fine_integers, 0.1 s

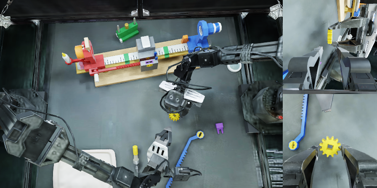R -22 -110 72, -63 18 -75, 45 88 -16, 39. L -86 -79 101, 75 -49 -45, 46 -10 88, 26. Camera -171 13 885, 27 -1 -96, -3 -100 0
-2229,-11039,7228,-6399,-23335,-144,3895,-8640,-7905,10116,17337,11359,5082,2567

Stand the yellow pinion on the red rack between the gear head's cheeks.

-2229,-11040,7228,-6404,-23336,-161,0,-7973,-8100,9574,16998,11350,5316,2488
